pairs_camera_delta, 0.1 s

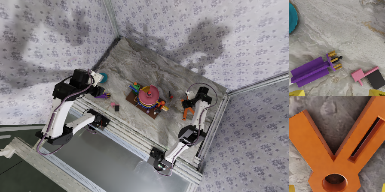R 367 70 914, -1 21 98, 98 -21 5, 67. L -298 -53 719, 19 -12 98, 88 46 -11, 48. Camera 942, 0 -23 -97

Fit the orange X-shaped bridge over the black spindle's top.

R: position x=-1 y=+7 z=+11 rotation rx=-0.8 ry=+0.0 rz=+0.0 grip=+1 | L: grip=-1
